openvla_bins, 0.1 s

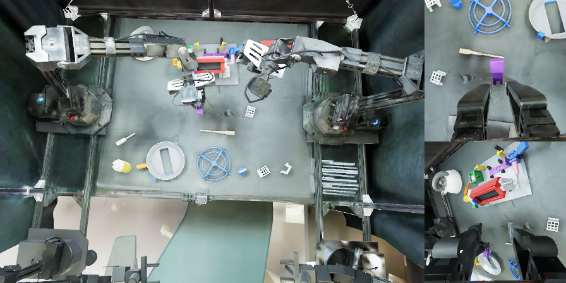R 100 -240 835, -51 -6 86, 80 35 49, 38. L -47 -125 920, 18 65 74, -98 17 9, 15. Camera 1016, 0 -18 -98

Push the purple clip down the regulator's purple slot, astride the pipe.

125 137 124 135 133 120 152 130 126 124 121 124 115 0
